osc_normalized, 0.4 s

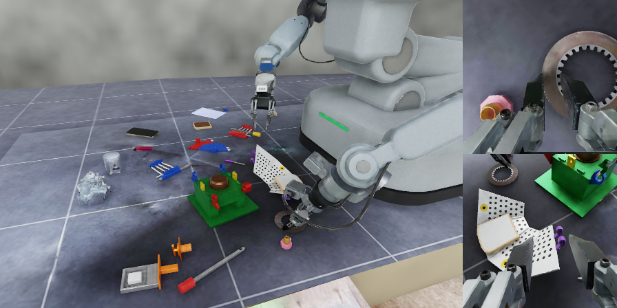R 241 -130 171, 34 63 -70, 88 -47 0, 37. L 298 206 14, 30 -41 -86, -81 -58 0, 17. Camera 642 747 584, -28 -83 -48, -95 31 0

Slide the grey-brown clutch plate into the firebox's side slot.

[0.000, 0.000, 0.000, 0.000, 0.000, 0.000, 0.29, -0.004, 0.003, -0.007, 0.000, 0.000, 0.000, 0.43]
